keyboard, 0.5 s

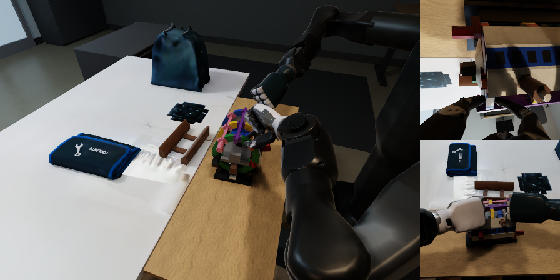R 128 423 641, -72 69 0, -13 -13 -98, 10, tips 9 96 175, 10 128 185, -6 89 119, -24 94 123, -44 99 121. L 95 428 516, -68 71 20, 27 -1 96, 9, tips -13 107 174, -12 142 177, 3 103 116, 23 104 115, 41 111 118. Camera 570, 0 63 77, 100 0 0

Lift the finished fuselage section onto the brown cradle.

R> r7 x10 L> r6 x9
